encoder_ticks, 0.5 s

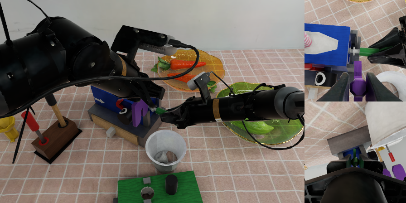R joints 17 117 -64 -82 -47 70, 400 -10 82, 30 84 -46, -80 48 35, 16. L joints -37 90 -78 8 45 -15, 353 52 220, 55 -27 -79, -45 -89 0, 15. Camera 13 19 529, 70 1 -71, -1 -100 -3
2237,3382,1320,1120,1515,2845,16,1626,3069,1155,2142,2558,1878,15

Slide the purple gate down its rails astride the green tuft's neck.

2255,3394,1307,1138,1535,2849,0,1624,3068,1160,2143,2552,1877,0
